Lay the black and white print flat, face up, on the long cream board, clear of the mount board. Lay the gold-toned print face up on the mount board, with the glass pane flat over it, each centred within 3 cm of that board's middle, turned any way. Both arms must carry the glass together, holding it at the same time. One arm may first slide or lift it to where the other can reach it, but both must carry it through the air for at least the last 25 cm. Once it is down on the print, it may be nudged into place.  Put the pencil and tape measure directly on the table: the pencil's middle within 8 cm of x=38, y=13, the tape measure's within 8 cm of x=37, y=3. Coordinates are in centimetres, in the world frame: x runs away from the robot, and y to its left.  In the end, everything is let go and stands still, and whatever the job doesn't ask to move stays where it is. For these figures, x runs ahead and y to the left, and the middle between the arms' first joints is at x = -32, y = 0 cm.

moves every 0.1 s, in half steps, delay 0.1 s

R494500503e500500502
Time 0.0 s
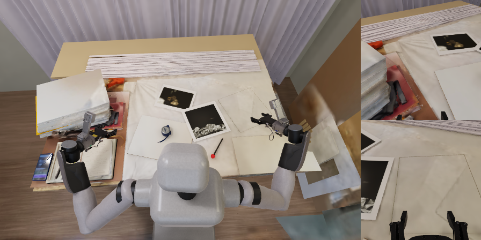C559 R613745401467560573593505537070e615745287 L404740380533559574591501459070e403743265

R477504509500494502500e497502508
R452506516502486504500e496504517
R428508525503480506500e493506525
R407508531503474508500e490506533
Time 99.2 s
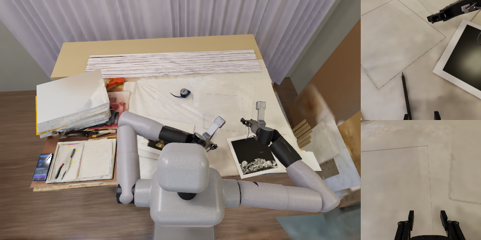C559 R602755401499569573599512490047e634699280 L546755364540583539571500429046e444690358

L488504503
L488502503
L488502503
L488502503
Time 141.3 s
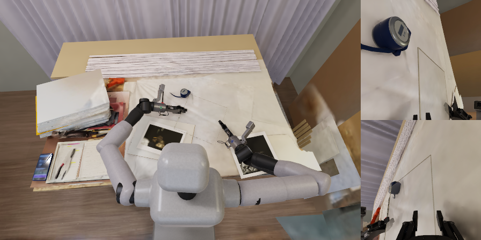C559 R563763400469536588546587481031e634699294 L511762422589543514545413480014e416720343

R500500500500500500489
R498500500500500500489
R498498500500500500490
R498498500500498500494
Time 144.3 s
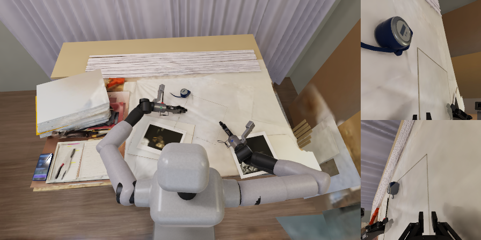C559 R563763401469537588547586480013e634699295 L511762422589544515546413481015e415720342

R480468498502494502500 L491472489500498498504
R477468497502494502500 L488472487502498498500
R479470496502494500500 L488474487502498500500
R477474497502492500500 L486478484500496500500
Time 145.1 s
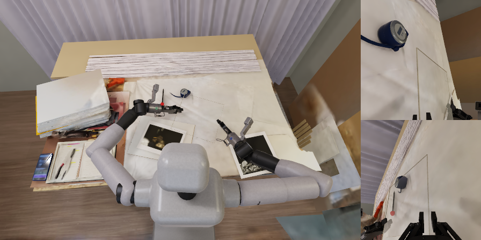C559 R558756400464538585549586483012e634698293 L504754418587544520547413484015e405717336

R471480495502492500500 L482486480500494500500
R477486497500494500500 L490490485e488510481
R477490497500492500500 L488494485500498500500e488514479
R473492493500492500500 L484498482500496498500
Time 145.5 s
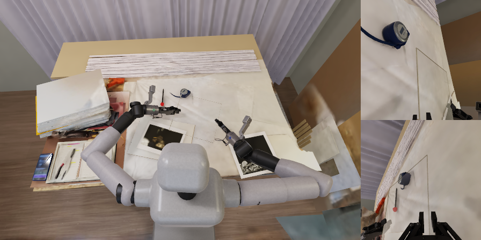C559 R555754399462538584550585484012e634697293 L500752415586544524548414486015e401717331

R469492494502490500500 L479498478500494500500
R469492494502490500500 L479498478500494500500
R467492494502490502500 L480498480500496500500
R467492494500490500500 L480498480500496500500
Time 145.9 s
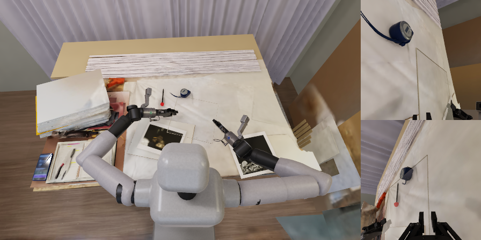C559 R551753399458538582551585487012e634697294 L496752412585544528549414488015e397717326

R471492495500492500500 L484498482500496500500
R471492495502492500500 L484498482500496500500e487508473
R469494494502492500500 L484498480500496500500e486508469
R469494492500490500500e499510506 L481500478500494500500
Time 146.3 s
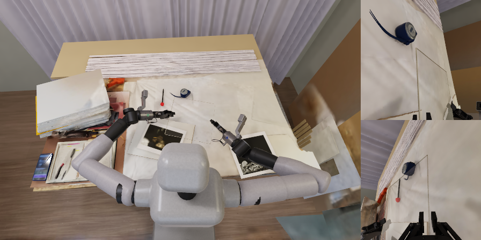C559 R547753398455538581552585489012e634698296 L491751409584544531549414490016e393717321

R467494492500490500500e499512506 L481500476500494500500
R467498490500490502500 L481500476500496500500
R467500490500490500500 L481502476500496500500
R471496491500492500500 L486500480
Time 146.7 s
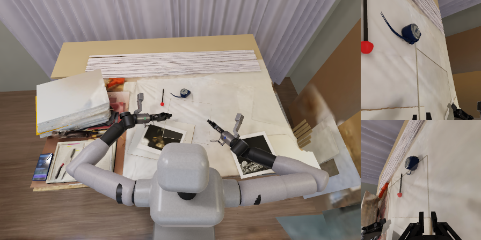C559 R543753397451539578553584491012e633699298 L487752406582544536550414492016e389715314

R471496493500492500500 L486498480500496500500
R469496492500490500500 L484498480500494500500
R467494492500490500507 L481498478500494500500e486494467
R465494492502490500500 L481498478500494500500e488494467
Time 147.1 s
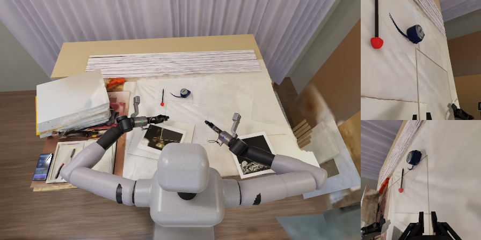C559 R539753396448540576554584493012e633699300 L482752402580545539551414494016e386713309

R465494492502490500500 L481498478
R465496490500490500500 L481498478500496500500
R471496491500490500500 L486498480500496500500
R471496493500490500500 L486498480500496500500
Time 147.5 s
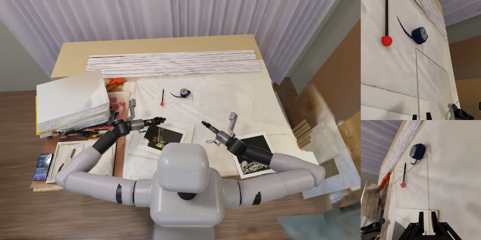C559 R535753396445540574555583496013e632700302 L478752399578545543551414496016e384710303

R467494494500490500500 L483498478500496500500
R467494492502490500500 L481498478500494500500
R467494492502490500500e495514511 L483498476500494500500
R465496490500490500500e495516511 L483500476500494500500
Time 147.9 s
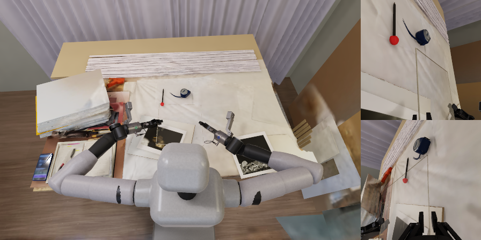C559 R530752395442540571556583499013e631700305 L473751396576545547551414499016e382705297

R464500488498490502500 L481502476498496500500
R471500489500492502500 L486502480498498500500
R471496491500492502500 L488500479500496500500
R467496492500490500500 L485500478500494500500
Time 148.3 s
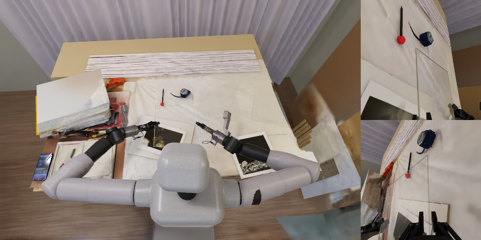C559 R526753394439540568556583501013e631702307 L469751392574545550552414501016e381700292

R465496490500490500500 L481500476500494500500
R465494490500490500500 L481498476500496500500
R465496490500490500500 L483500476500496500500
R465496490500490500500 L483500478500494500500
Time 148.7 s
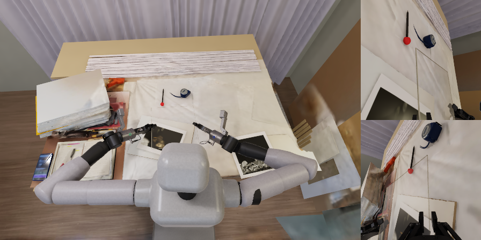C559 R521753393436541565557582503013e630703310 L464751389571545553552414504016e380694287

R469496492500490500500e493516511 L488500479
R469496490502490500500e493518511 L488500479500496500500
R466500488500490502500 L485502478500496500500
R464502486498490502500 L483504476498496500500
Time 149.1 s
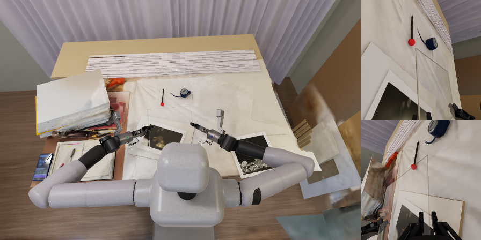C559 R517752393434541562557582507013e628705312 L460752385569545557551414506016e381688283

R464500488500490500500 L483502478500494500500
R464500488500490500500 L483502476500494500500
R462500488500490500500 L483502476500496500500
R469498490500492500500 L488500481500496500500
